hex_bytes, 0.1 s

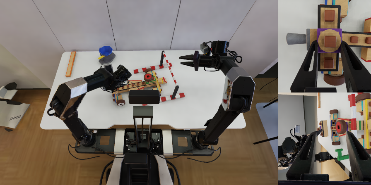R 220 636 533, -86 35 37, 37 93 -2, 43. L -166 741 451, -17 84 51, 96 3 27, 31. Camera 859, -2 88 47, 100 2 0

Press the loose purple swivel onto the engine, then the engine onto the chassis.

8008008008008008008DA7CD7F48438107F47FBFFF
